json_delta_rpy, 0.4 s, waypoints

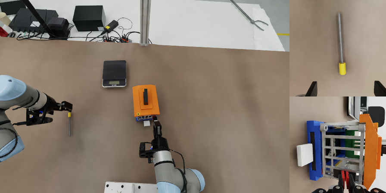R 404 -96 85, 92 12 -37, 37 4 93, 12. L 428 393 76, 4 1 -100, -20 98 0, 88. Camera 255 -28 725, 40 -1 -92, 4 -100 3

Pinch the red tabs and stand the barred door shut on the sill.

{"right": {"position": {"x": 4.5, "y": -1.0, "z": -0.6}, "rotation": {"roll": -0.5, "pitch": 0.1, "yaw": 0.5}, "grip": 0.00}, "left": {"position": {"x": -0.1, "y": -0.1, "z": 0.1}}}
